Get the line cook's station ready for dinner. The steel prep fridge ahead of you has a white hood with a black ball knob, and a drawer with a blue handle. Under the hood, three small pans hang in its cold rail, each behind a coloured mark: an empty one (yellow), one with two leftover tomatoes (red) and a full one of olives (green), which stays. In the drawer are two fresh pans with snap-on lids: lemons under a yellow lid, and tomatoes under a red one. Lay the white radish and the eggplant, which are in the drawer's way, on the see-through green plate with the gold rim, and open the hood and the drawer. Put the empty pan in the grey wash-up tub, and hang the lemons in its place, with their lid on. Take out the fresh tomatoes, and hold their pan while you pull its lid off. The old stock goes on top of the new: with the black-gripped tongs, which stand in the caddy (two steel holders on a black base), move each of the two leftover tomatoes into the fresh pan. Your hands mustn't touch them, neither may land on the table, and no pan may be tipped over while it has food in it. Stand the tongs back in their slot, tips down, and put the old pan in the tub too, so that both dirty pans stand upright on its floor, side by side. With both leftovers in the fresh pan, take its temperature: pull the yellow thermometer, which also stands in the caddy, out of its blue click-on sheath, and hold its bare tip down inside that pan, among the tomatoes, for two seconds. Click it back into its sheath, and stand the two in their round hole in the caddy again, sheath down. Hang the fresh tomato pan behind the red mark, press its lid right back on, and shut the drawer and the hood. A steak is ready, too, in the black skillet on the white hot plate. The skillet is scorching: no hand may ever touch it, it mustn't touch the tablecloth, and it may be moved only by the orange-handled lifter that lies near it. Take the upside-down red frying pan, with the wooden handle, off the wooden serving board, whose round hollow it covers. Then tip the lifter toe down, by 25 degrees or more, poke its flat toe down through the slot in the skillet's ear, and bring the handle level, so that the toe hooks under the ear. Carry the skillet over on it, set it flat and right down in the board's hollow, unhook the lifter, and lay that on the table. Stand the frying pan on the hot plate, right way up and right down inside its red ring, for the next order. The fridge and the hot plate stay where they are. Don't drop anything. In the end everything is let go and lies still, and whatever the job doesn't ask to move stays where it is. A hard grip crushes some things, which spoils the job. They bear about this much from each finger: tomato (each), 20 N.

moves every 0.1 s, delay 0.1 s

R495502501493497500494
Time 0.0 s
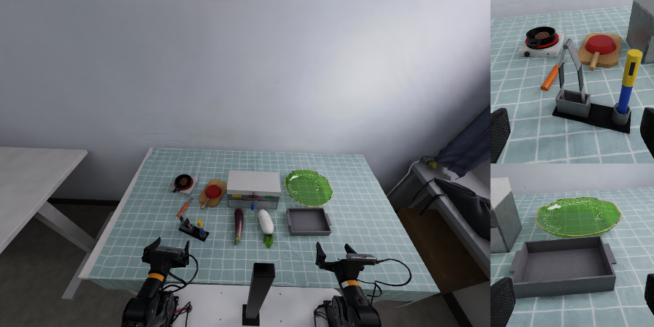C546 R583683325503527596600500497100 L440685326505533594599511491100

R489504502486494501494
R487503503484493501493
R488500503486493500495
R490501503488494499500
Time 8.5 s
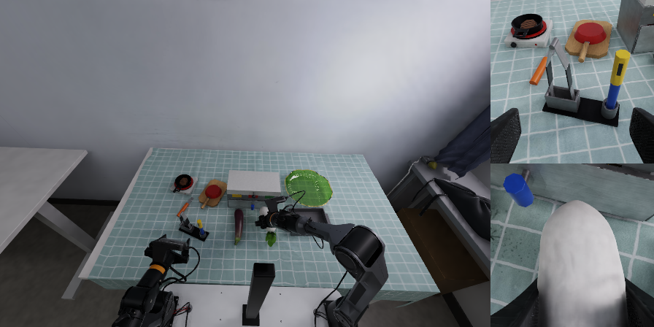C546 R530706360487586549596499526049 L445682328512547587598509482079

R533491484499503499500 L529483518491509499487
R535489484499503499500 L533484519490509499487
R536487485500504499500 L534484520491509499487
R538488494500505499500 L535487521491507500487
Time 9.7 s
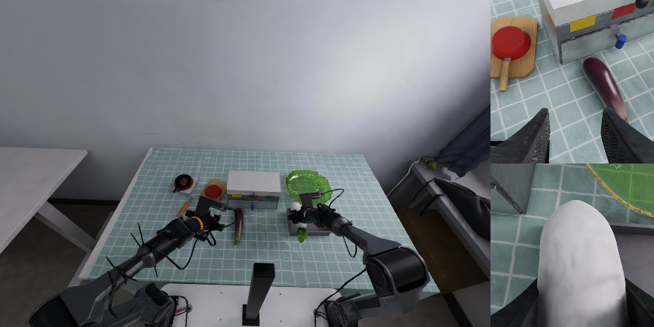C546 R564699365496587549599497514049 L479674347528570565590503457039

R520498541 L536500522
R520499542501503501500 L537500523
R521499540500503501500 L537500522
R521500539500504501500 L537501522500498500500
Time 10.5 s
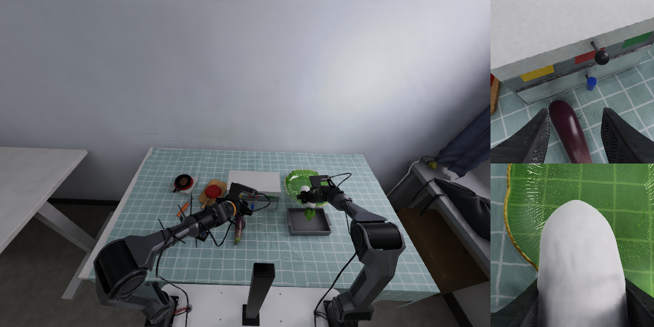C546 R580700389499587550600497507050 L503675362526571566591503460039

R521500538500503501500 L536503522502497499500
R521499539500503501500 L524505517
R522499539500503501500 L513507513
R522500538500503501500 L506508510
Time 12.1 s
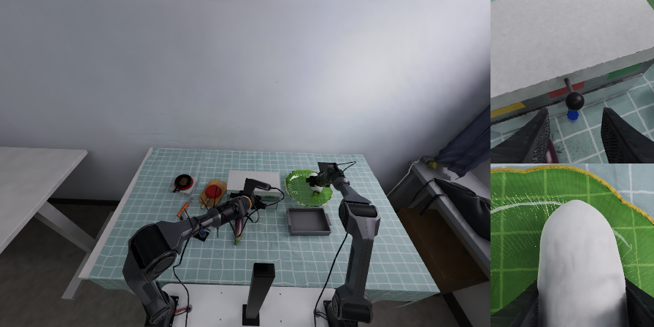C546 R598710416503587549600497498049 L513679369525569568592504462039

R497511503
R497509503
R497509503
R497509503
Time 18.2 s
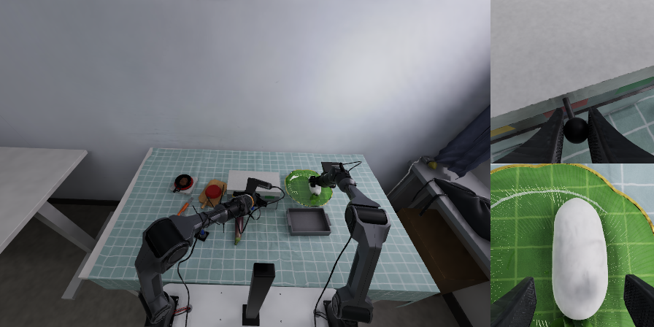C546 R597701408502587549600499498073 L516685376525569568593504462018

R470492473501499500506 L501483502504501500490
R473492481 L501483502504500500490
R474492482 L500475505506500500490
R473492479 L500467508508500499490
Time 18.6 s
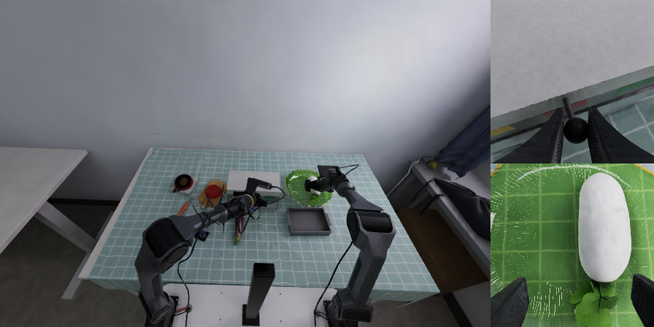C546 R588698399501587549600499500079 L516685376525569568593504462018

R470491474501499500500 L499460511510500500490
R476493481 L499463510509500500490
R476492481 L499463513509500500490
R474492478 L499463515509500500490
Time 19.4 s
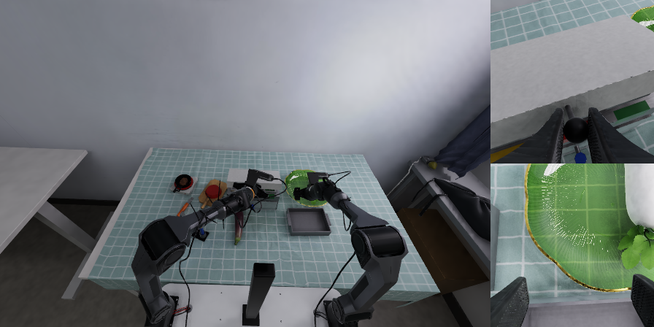C546 R572692384501587549600498500079 L516672381525561575593508463018

R469493473500499500500 L500466522510501500490
R476495479 L500473518508500499490
R475497479 L500476518508500499490
R471499478 L500476521508500500490
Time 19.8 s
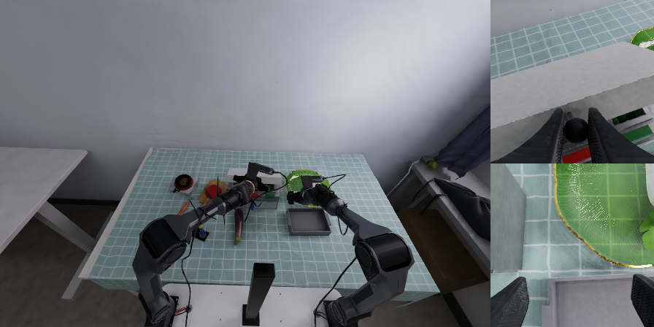C546 R563690376501587550600499501079 L516666386525556579593509464018

R465500475 L500474524509501500490
R473500481 L499479519508501500490
R472502484500499500500 L500482520508500500490
R469504484 L499481523508500500490
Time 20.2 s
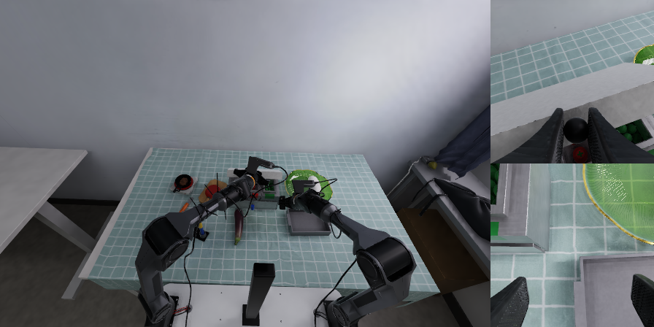C546 R552689370500587550600499501079 L517661392526551582593511464018

R463505482 L499480527508500500490
R471505486 L499485521507500500490
R471507488 L499487521507500500490
R467510489 L499488523507500500490
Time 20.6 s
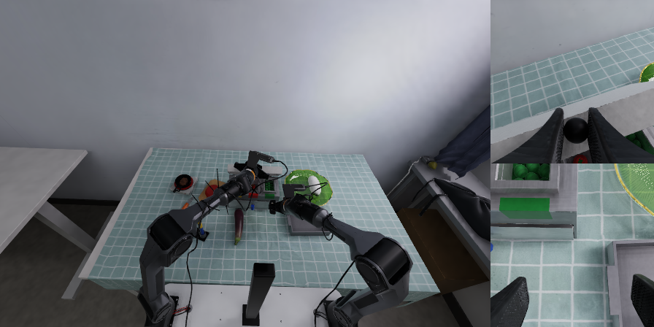C546 R542689365499586550600499502079 L517657398526545585593513465018

R460512489 L499487527508500500490
R468509493 L499490521506500500490
R468508493500499499500 L499492521506500500490
R465509492 L499493524506500500490
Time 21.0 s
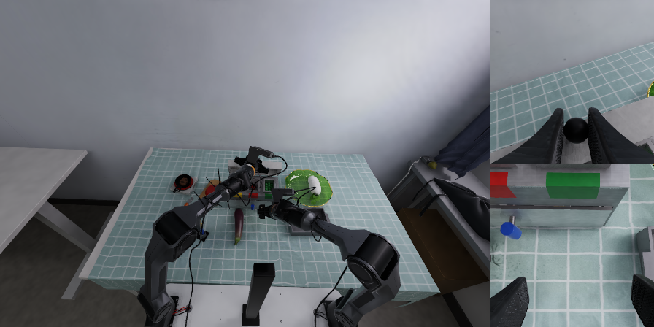C546 R531692362500587550600499502079 L517655405526540588593515466018

R459511490 L499493527507500500490
R468509493 L499495521505500500490
R468509493 L498497520505500500490
R465509492 L498498522506500500490
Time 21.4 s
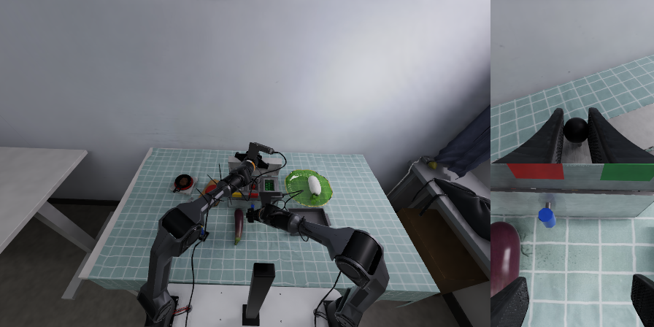C546 R519694359499587550600499504079 L517654412526535590593517467018

R459510489 L498499525506500500490
R468509491 L498500520505500500490
R471509492501499499500 L498501516504500500490
R473508493 L498501514503499500490
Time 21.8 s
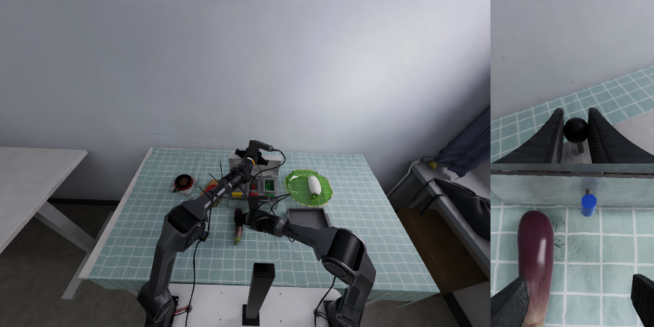C546 R508697356498587550600499504079 L518654418526531591593518467018

R473508494 L498502513503499500490
R475507494 L498502511
R480507495 L498502509
R484506496 L498502508502499501490
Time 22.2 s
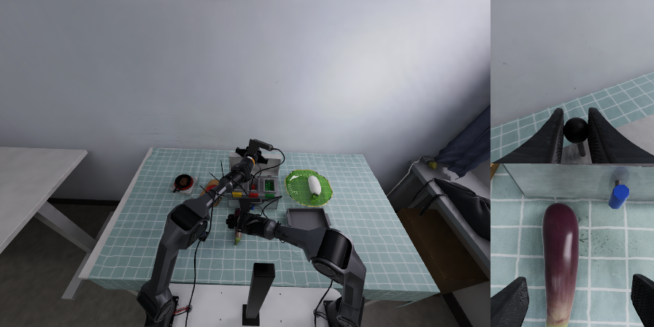C546 R500698354498587550600499505079 L518655421527528592593519468018

R487506497 L498502506
R491507500 L498502506
R495509503 L498502507
R497510505 L498503508502499501490
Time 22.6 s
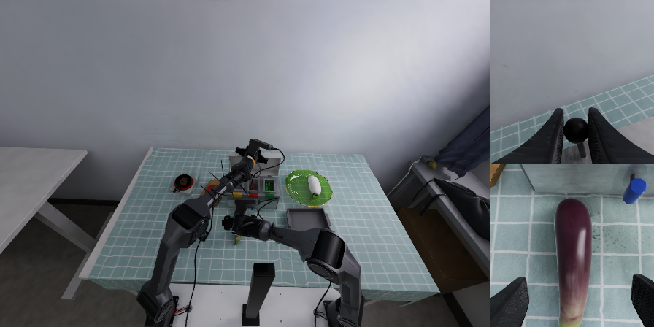C546 R498699354499587550600499505079 L518655423527527593593519468018

R497511506 L498503507
R497509506 L498503506
R497507505 L498503505
R497505505 L498502504
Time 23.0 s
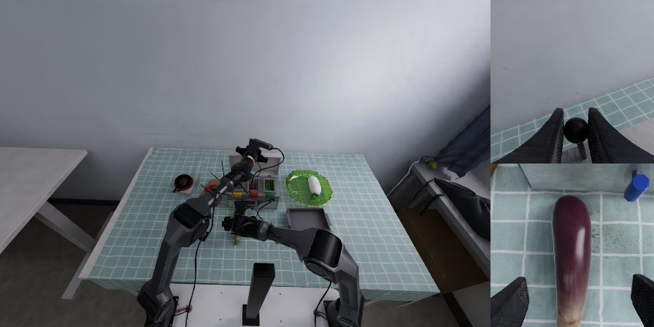C546 R498701354500587550600498505079 L518655424527526593593520468018

R497504504 L498502503
R497504504 L498502502
R497504504 L498502502
R497503503 L498502502
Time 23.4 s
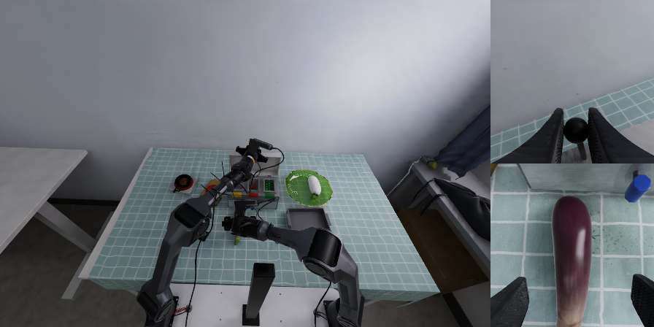C546 R498702355500587550600497505079 L518655425527526593593520468018

R498501502 L498502502
L498502501
L498502501
L498501501
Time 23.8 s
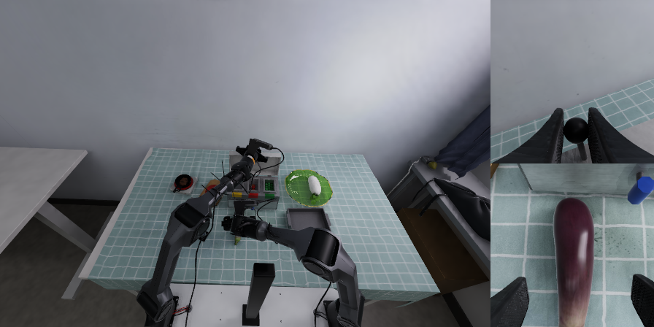C546 R497702355500586551600497505079 L518655425526525593593520468018

L498501500
L498501500
L499501500500500500519
L499501500500500500519
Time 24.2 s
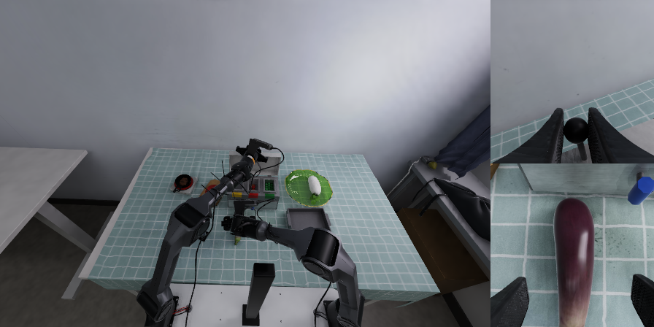C546 R497702355500586551600497505079 L518656425526526593593520468023

R499507504 L496497485500500500513
R497513508 L495490471
R497516510 L494484465
R498519511 L500483475501501497500
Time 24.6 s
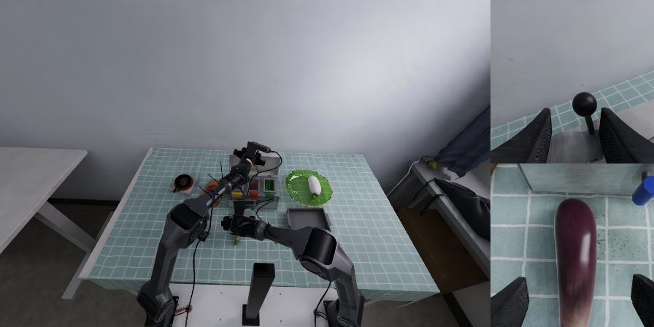C546 R497706357500586550600497505079 L514658420524528593593522469036

R498519512 L504483485502502497500
R498518511 L503485493502501497500
R499515510 L504488494502501498500
R499512508 L504488495502501498500
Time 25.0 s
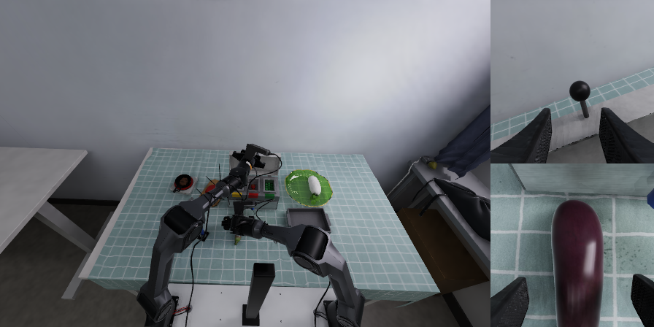C546 R497712361500586550600497505079 L514657417525528593593522469036

R499509507 L504488495501501498500
R499507506 L503489496
R500504504 L502493497
R500504503 L502496499
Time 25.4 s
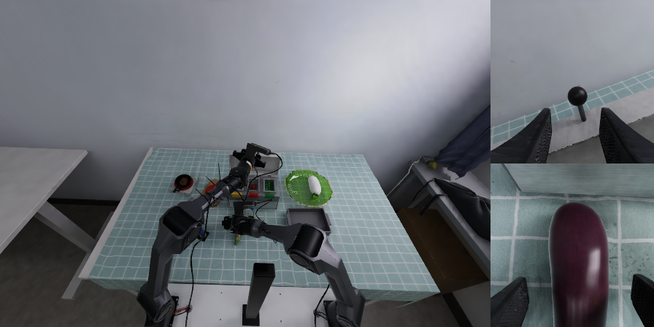C546 R496715363500586550600497505079 L515654416526527593593521468036

R500506504 L501498500
R500505504
R500504503
R500503502
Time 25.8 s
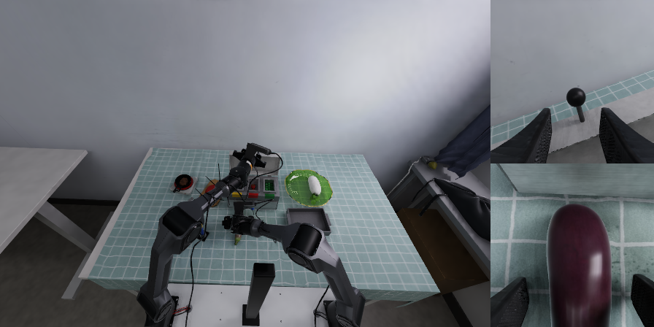C546 R497717364500586550600497505079 L515654416526527593593520468036

R500501501
hold
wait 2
R500500501500501500494
R500500501500501500494
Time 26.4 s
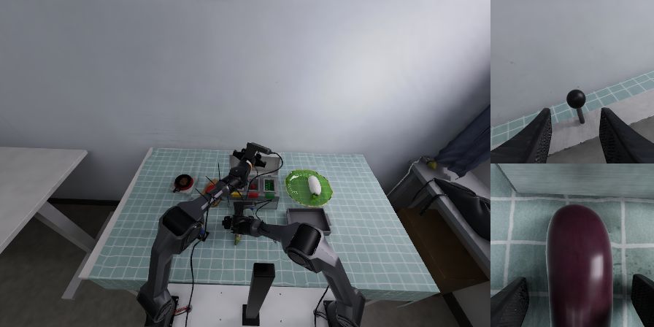C546 R496718364500586550600497505076 L515654416526526593593520468036

R500500500500501500487
R501500500499500500487
R501500500499500499487
R501500500500500500487
